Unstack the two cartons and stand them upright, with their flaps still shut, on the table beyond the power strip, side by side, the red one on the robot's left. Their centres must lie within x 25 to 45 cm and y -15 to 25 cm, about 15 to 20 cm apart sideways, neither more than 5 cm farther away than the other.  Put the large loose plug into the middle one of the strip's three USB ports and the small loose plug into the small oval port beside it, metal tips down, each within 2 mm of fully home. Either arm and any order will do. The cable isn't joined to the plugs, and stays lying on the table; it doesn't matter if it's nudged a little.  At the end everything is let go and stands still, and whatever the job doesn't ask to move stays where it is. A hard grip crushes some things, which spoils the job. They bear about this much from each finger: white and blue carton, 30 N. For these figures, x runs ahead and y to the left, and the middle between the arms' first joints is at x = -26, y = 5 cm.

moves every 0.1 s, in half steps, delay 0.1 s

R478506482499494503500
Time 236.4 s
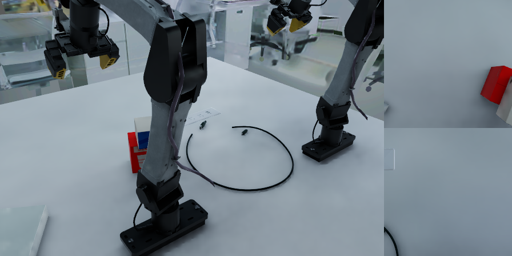C529 R579573547471588538581502558094 L436571441472587540580498560094

R453514463500486504500
R436514451501482506500
R458500460504488507500
R461496461506490508500
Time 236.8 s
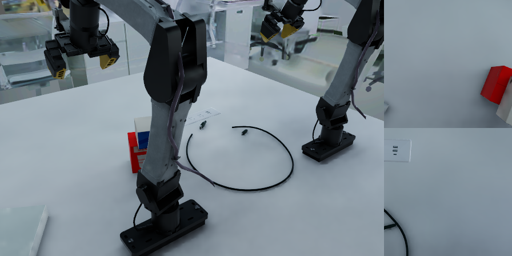C529 R571577542467589533576504565094 L436571441472587540580498560094

R452500457507488510500
R438504446504484509500
R459500462502492508500
R460500464502494508500
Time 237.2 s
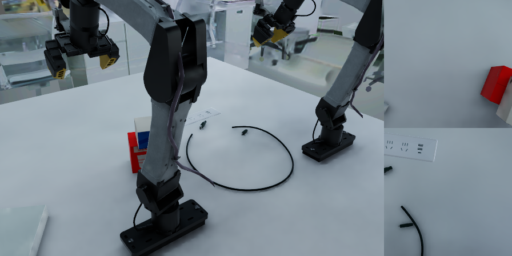C529 R562580535461587529568506573094 L436571441472587540580498560094

R454502460504490509500
R441504448503486512500
R462500463503492510500
R462500463502492508500
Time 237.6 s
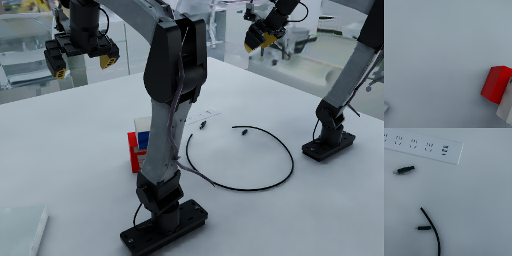C529 R553582528457586526562508578094 L436571441472587540580498560094

R453500458504490509500
R441504448503484510500
R463502465502492508500
R461504466501492506500
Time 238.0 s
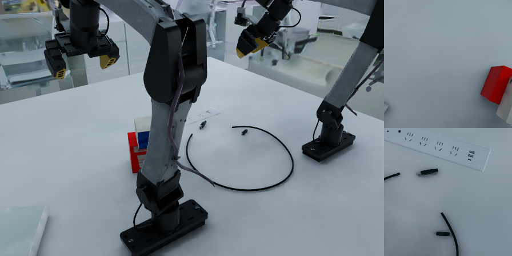C529 R544584520452585522554509584094 L436571441472587540580498560094

R450506462502490508500
R437512453502484508500
R457514467500490504500
R457516467499492503500
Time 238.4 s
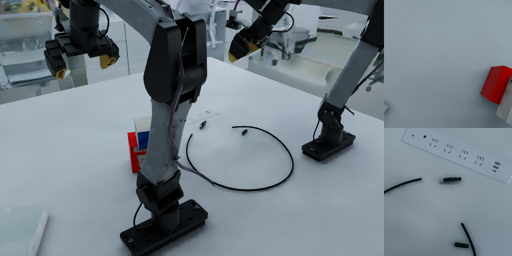C529 R536586513446582518546511588094 L436571441472587540580498560094

R448512463500488504500
R434514452501484506500
R455514466499490503500
R456514466499490503500
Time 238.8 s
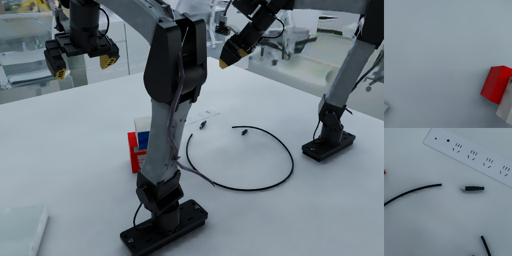C529 R527588506443581513538512592094 L436571441472587540580498560094

R448512461501488506500
R435516449501484506500
R456516466499488503500
R455514466500488504500
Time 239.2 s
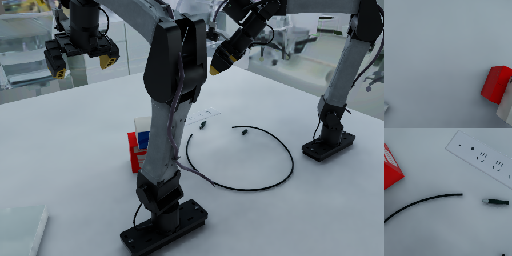C529 R518591499440580507530513595094 L436571441472587540580498560094

R445508460501486506500
R433514446501480506500
R450508462500486504500
R446494462500486509500
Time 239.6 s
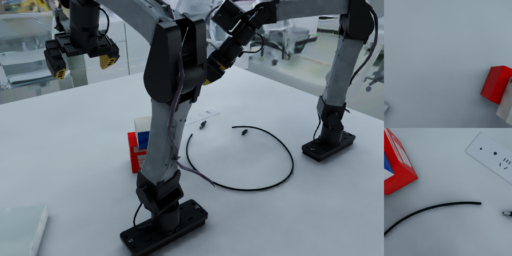C529 R510596492440580503522513597094 L436571441472587540580498560094

R436486456500484513500
R422488445501478515500
R442486459499482512500
R443484457499482512500
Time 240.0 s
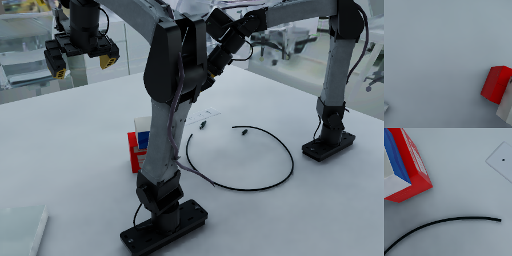C529 R502600486439579499515513598094 L436571441472587540580498560094

R433478450499480516500
R419482439500474518500
R441486453499480512500
R441486453499480512500
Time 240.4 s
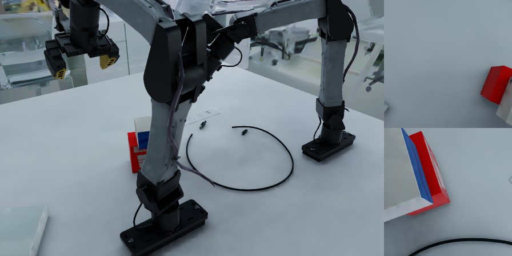C529 R493602479437577493506514599094 L436571441472587540580498560094

R432482448498478514500
R425482441499474516500
R442486450499478512500
R449484456499480512500
